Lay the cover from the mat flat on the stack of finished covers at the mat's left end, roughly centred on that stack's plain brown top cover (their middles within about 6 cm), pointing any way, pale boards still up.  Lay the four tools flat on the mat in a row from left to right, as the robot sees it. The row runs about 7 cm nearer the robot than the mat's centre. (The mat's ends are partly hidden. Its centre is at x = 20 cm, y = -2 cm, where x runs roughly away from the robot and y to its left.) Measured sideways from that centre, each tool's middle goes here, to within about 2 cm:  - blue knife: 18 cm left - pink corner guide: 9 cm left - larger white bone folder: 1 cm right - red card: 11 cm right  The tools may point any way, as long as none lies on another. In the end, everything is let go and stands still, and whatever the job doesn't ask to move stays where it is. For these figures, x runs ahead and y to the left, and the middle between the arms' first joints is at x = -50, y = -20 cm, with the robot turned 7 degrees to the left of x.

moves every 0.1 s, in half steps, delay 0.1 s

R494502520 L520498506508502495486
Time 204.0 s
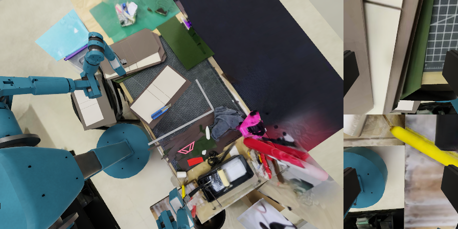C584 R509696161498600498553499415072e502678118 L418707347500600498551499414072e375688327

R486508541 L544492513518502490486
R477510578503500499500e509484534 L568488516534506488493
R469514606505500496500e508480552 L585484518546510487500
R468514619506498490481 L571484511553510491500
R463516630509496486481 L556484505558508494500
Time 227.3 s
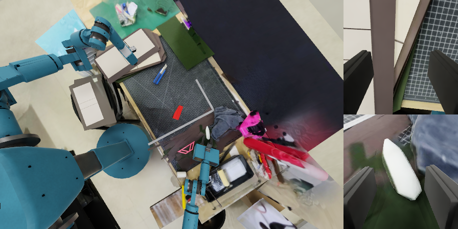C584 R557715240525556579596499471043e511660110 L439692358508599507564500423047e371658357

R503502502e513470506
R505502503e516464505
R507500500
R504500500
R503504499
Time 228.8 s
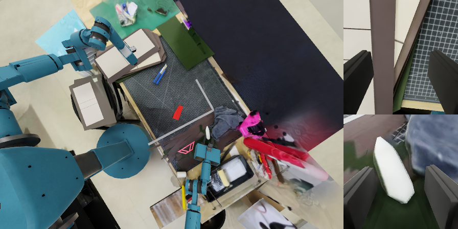C584 R559717241525555579596499470043e515652112 L439692358508599507564500423047e371658357

R500500500
R500500500
hold
hold
R500500500500500500465
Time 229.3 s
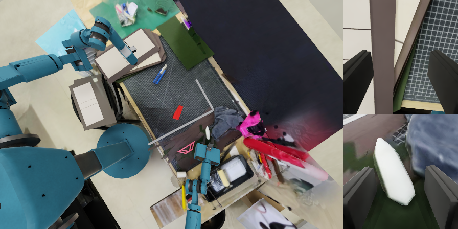C584 R559717241525555579596499471042e515651113 L439692358508599507564500423047e371658357

R500500500500500500465
R500500500500500500477
R500500500500500500481
R500498500500500500481
R500494500500500500481
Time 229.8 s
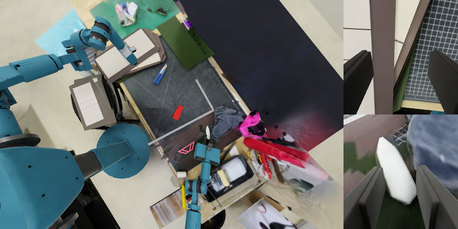C584 R559717241525555579596499471027e515650113 L439692358508599507564500423047e371658357

R500474500
R500456500
R500470500
R502490501
hold
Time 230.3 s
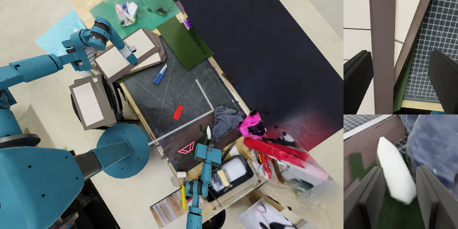C584 R559711241525556579596498471027e516647112 L439692358508599507564500423047e371658357

hold
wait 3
R488488511
R475476522500502500490
R445478550502508501490e475572525
R420488575502510501490e461600551
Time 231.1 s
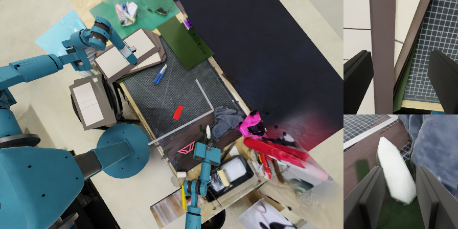C584 R557709243526556579595498470027e516648112 L439692358508599507564500423047e371658357

R400498591501510503490
R397498596502512501490
R392498600502514501490e437580607
R391500599501514503490e429570613
R390500601502512504490
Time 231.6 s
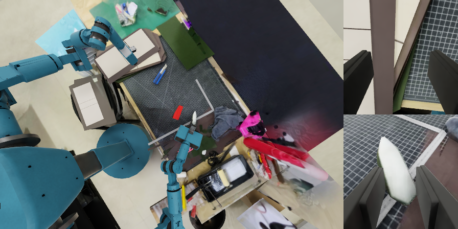C584 R532707267537556574590498456027e502672135 L439692358508599507564500423047e371658357

R393498598502510501490
R394502597500508500490
R394504597500506500490e417514606
R413524578e425516578
R432544559
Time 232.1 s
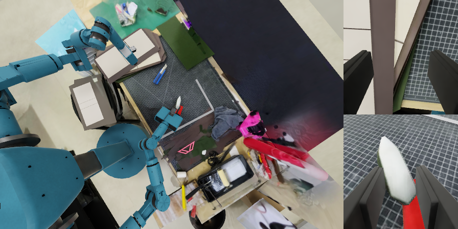C584 R506708292544555571586499448027e484679163 L439692358508599507564500423047e371658357

R465540530
R482528514500498500488
R495514504500500500528
R498504499500500500530
R499500502500500500519
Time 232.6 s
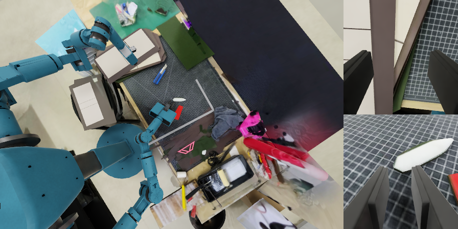C584 R499715298543555571586499448027e476681169 L439692358508599507564500423047e371658357

R500502500
hold
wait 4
R501486498
R502472497
R506456483500500500517e532482487
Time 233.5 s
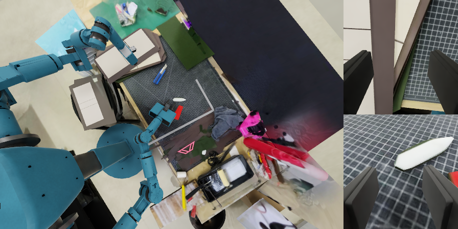C584 R499714297543556571586499448039e477681168 L439692358508599507564500423047e371658357

R511444467500500500517e540482478
R519456448500500500507
R523472434
R521486445
R513494461
